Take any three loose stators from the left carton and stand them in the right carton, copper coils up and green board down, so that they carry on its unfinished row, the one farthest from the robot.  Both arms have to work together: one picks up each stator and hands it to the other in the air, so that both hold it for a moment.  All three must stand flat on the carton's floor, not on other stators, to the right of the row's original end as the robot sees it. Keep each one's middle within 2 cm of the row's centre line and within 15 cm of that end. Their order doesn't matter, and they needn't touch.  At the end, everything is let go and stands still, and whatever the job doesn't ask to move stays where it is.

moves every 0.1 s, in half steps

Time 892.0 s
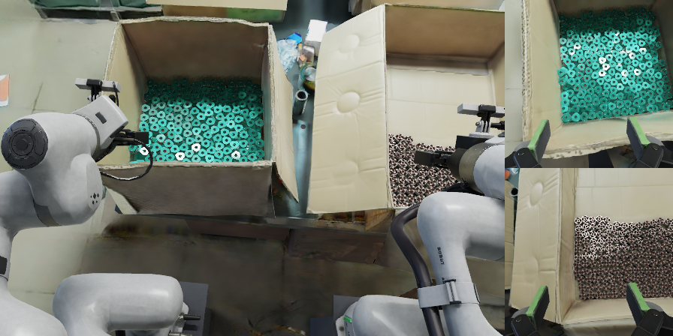C568 R609690335506586551600499491091e582652185 L432694351507587549600497492091e433651200

L501502510500500500484
L502504520498498499484
L505512544489492497487
L508516567481486493500
L513522584466472491500
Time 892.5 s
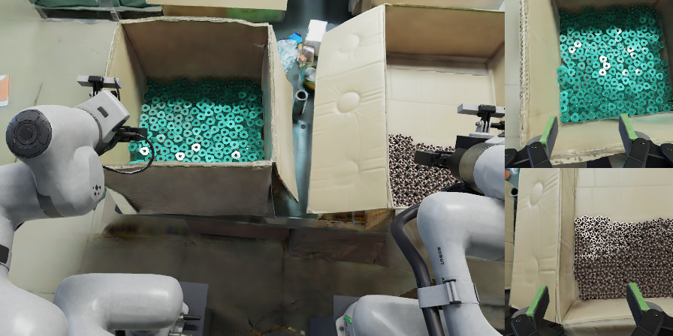C568 R609690335506586551600499491091e582652185 L432696354506589546600495495075e433646206

L517528597455460491500
L519542605445446492500
L519552609438436494500
L517564610439428500500
L518570607443422505500
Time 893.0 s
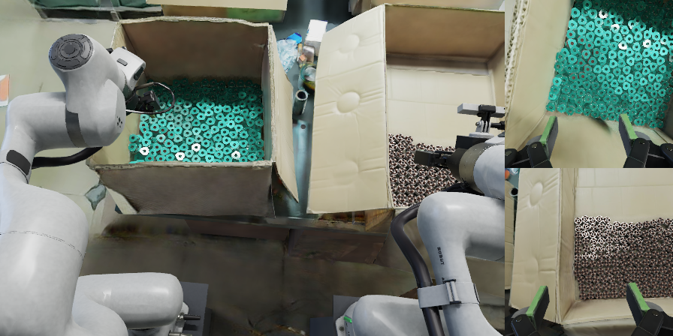C568 R609690335506586551600499491091e582652185 L435706369499598518595495531075e438628237

L516578600449418511500
L511582593454414520500
L509584583463412530500
L507586577471410536500
L505588572482408543500
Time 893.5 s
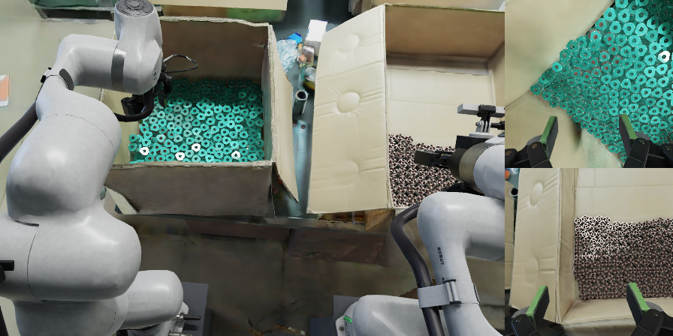C568 R609690335506586551600499491091e582652185 L438724382484598489564519574075e439625273

L503590566490408549500
L501592558500408554500
L503592551507410558500
L503586543516416558500
L503580537522422558500
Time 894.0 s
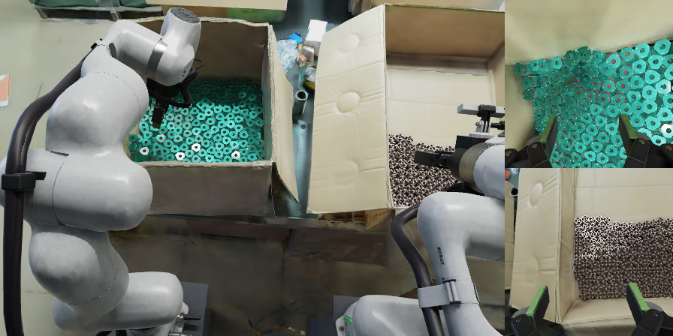C568 R609690335506586551600499491091e582652185 L438743389464590476507528596075e439633297

L497568532526432557500
L494560527530438556500
L490554522530446550500
L489550518529454546500
L488546514524466537500
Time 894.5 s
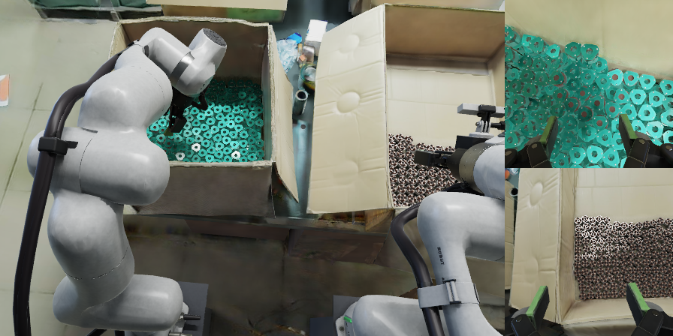C568 R609690335506586551600499491091e582652185 L437757391448581474467509594075e443640309

L488542514519474530500
L490530514513484521500
L491520513508492514500
L495506516507496510500
L496496516506498506500
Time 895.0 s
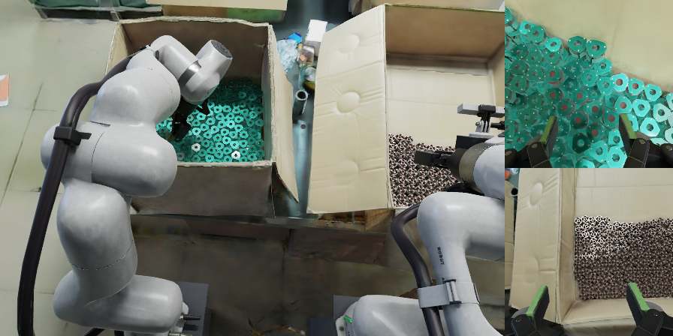C568 R609690335506586551600499491091e582652185 L436764391443578472458501591075e445644314

L499492517506500506500
L499490517506500505500
L498492515506500505500
L500492515504502505500
L500492513504502505500
L500492513504502505500
L500492513504502505500
L500492513504502505500
L500492513504502505500
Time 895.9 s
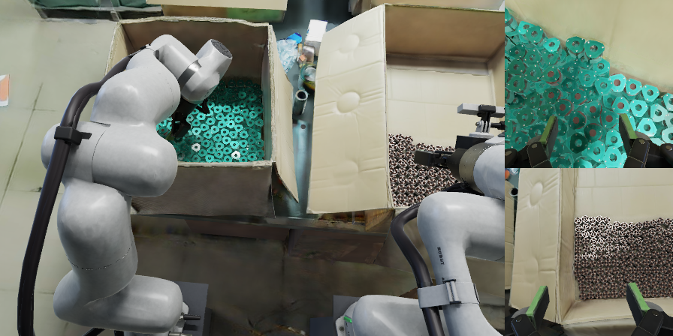C568 R609690335506586551600499491091e582652185 L436764391443577473458500591075e445644314

L499494511504500505500
L500496508
L499498504
hold
hold
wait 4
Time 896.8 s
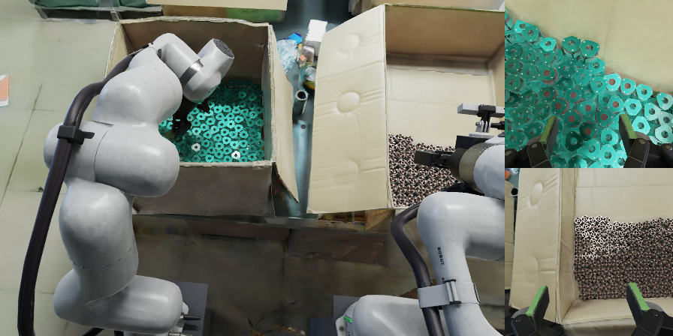C568 R609690335506586551600499491091e582652185 L436763393441577475458498591075e446645314

hold
hold
L495502497500500500465
L490506495502500499465
L481514491504500499468
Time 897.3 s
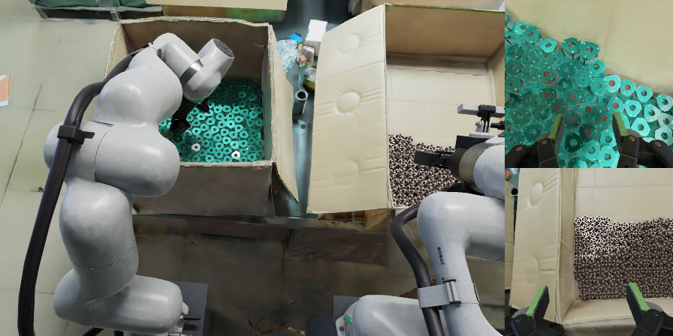C568 R609690335506586551600499491091e582652185 L435763393441577474458498591056e446645314

L471524486506500498479
L468534483507502496490
L468542483508502493500
L474542483508502493500
L481540487508502493500
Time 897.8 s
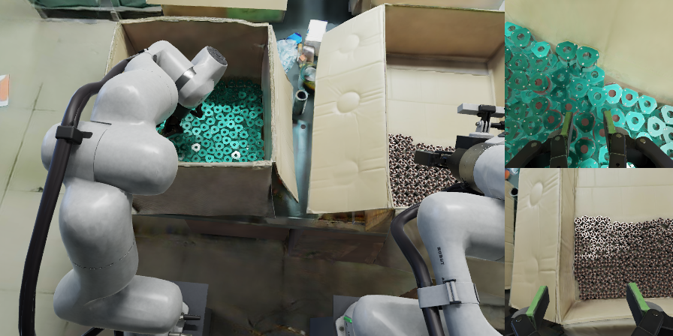C568 R609690335506586551600499491091e582652185 L430768392440577476458496590041e445645315

L488534489506502494500
L496532493506502494500
L498526494505502494500
L499524496505502494500
L499518496504502493500
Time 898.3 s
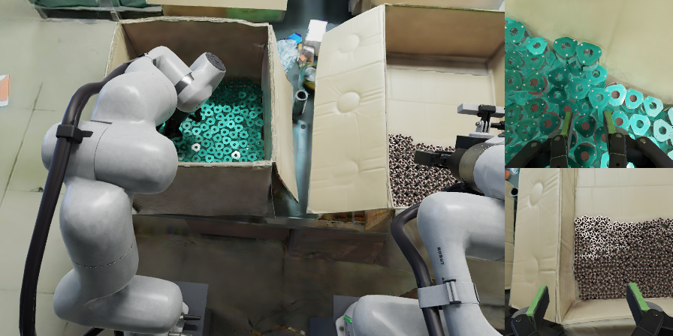C568 R609690335506586551600499491091e582652185 L429772391440577477458495591041e445645315

L499514496504500493500e502494493
L499510496505500494500e502492491
L500508494503500495500
L506510492502502493500
L508510491502502493500
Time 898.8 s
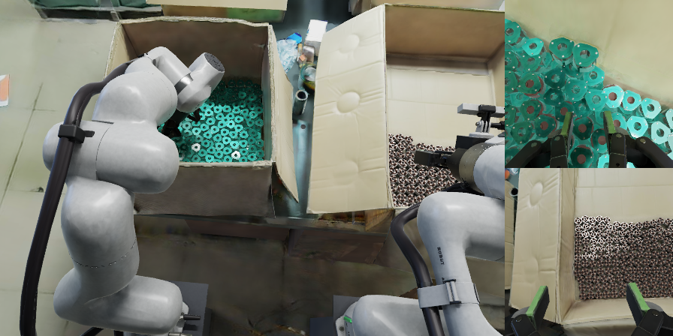C568 R609690335506586551600499491091e582652185 L428772392440577478458494591041e445646315

L508510491502500493500
L506510492502500493500
L506510492502500493500
L506510492502500493500
L508510491502500493500
L508510491502500493500
L505508490502500493500
L506506492502500493500
L506504492500500494500
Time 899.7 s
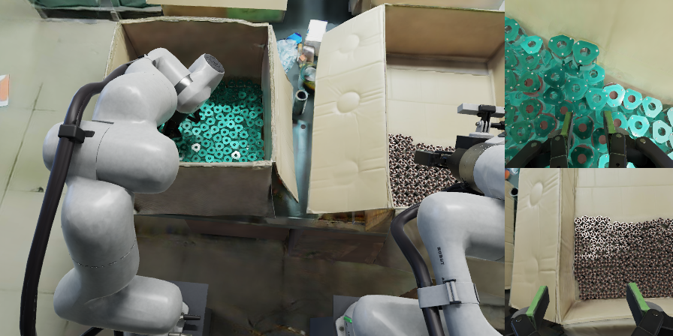C568 R609690335506586551600499491091e582652185 L428773392440577478458493591041e445646315

L505504490500500494500
L505504490500500494500
L505504490500500494500
L506504492500500494500
L506502492500500494500
L504502493
L504500493
L504500493
L504500493
L504500493
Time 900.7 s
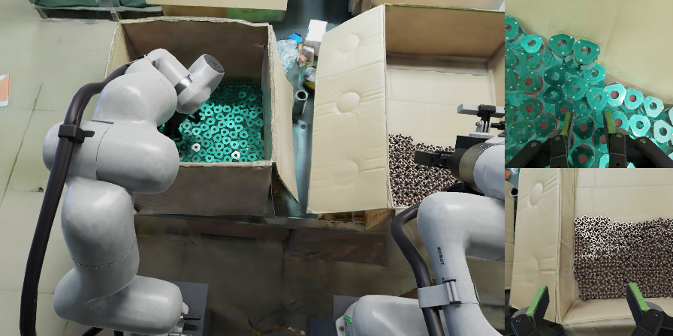C568 R609690335506586551600499491091e582652185 L428774391441578478458494591041e445646315

L504504493501500496500
L502504493502500499500
L500508494501500504500
L499510496502500508500
L498512499503500510500
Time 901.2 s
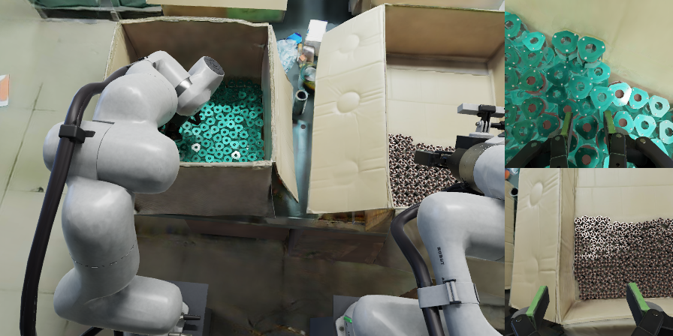C568 R609690335506586551600499491091e582652185 L429775390441578478458494590041e446646315

L496514501503502510500
L495512504503502510500
L494510506502502508500e521510506
L494508506502502508500e518508505
L495506506504502505500
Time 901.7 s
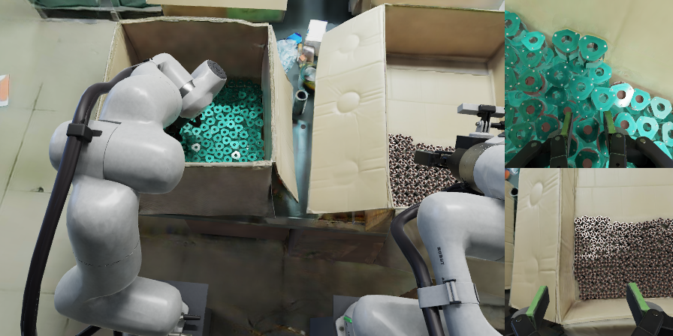C568 R609690335506586551600499491091e582652185 L428776390439576479459492591041e448646316

L499506504
L499506504
L497504503
L499504502
L499504502
L499504502
L499504502
L499504502
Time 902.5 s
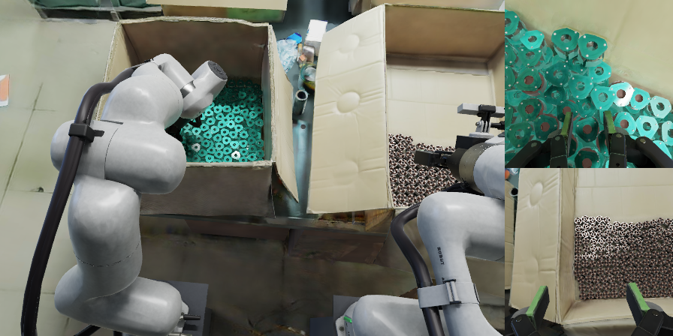C568 R609690335506586551600499491091e582652185 L428776390438576479459491591041e448646316

L499504502
L499504502
L499504502
L499504502
hold
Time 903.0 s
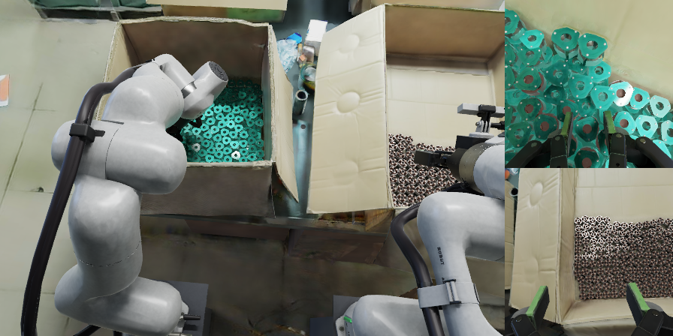C568 R609690335506586551600499491091e582652185 L428776390438576480459490591041e449647316

hold
hold
L498502501500500500460
L498502501500500500460
L498504501500498500462
